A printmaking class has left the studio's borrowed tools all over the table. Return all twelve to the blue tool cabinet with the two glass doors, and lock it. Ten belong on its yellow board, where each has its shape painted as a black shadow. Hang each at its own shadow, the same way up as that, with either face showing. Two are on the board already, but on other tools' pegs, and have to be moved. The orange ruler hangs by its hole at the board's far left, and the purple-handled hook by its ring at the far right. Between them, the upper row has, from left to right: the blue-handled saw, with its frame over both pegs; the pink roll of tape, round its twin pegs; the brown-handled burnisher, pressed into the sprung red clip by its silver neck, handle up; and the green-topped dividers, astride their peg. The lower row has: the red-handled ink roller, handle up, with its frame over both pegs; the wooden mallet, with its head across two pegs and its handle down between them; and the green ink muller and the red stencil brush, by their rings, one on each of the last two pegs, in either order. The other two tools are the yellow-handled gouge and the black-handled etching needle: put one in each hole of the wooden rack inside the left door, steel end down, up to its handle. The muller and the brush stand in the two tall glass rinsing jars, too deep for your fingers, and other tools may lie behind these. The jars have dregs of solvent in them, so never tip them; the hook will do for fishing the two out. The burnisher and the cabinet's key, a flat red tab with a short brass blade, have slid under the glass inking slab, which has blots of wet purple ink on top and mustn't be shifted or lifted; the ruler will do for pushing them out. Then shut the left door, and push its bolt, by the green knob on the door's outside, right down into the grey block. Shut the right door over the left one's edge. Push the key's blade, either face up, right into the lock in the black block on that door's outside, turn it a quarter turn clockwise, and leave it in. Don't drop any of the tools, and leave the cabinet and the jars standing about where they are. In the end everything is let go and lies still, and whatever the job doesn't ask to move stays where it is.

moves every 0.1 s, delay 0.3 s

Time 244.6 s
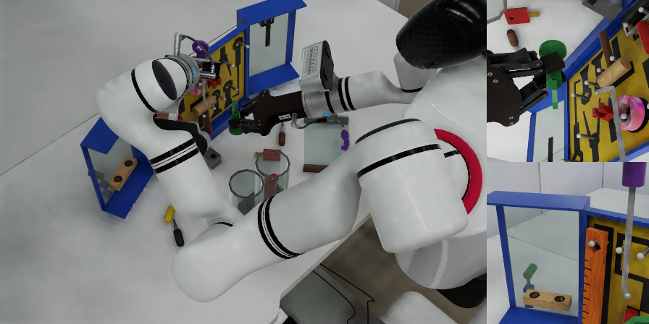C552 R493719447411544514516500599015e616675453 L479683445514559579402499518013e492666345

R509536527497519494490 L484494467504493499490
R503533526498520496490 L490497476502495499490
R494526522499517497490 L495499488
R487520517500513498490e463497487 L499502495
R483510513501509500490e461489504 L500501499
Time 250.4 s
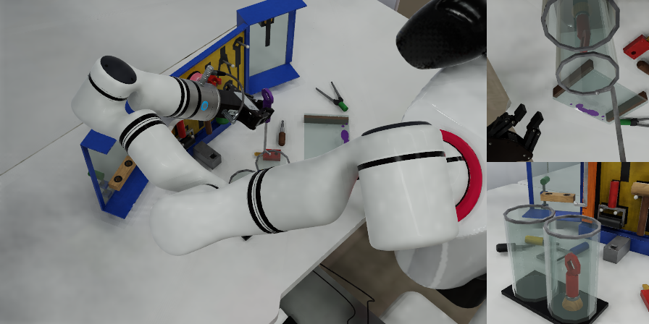C552 R552741432411542516518499598023e652668395 L508699434565562544444499583013e486657356

hold
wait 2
L501505501500504500490
L501510501499508500490
L501514502499506500490
L500518503499503500490
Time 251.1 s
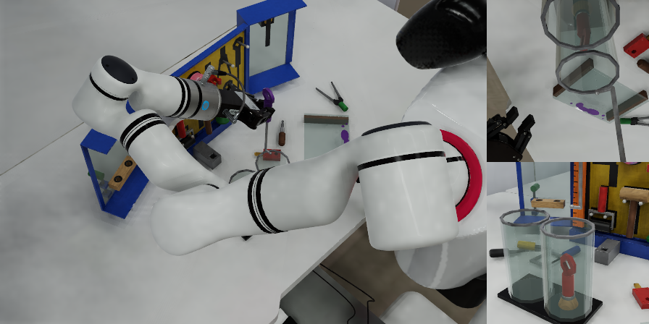C552 R552741432411541518520500598023e650666390 L509700434566562543446499584013e486657357

L500519502
L500515502
L500512501
L500511500
L500510500
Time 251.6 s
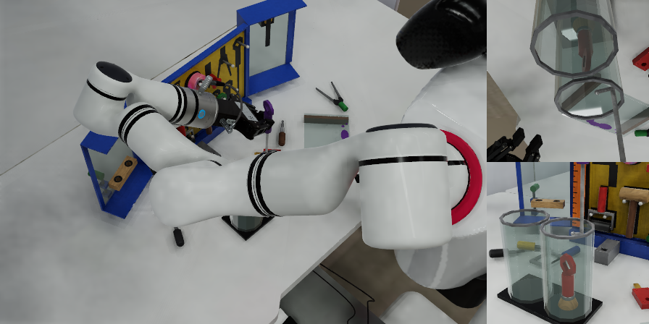C552 R552741432411541518520500598023e650666390 L509708435568562538451500587013e486654363

L500510500
L500510500
L500510500
L501509499
L502507498
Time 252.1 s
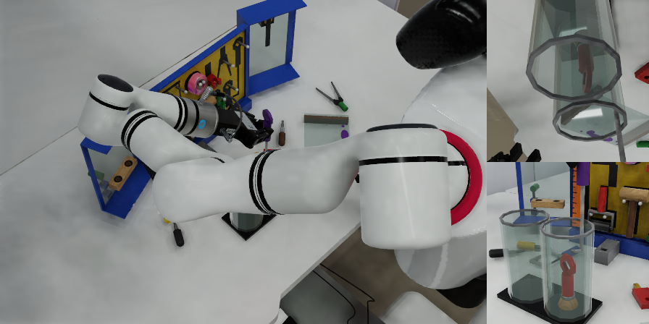C552 R552741432411541518520500598023e650666390 L509714435568562538451500587013e487655364

L503504495
L504501491
L505499490
L505499490
L503496494
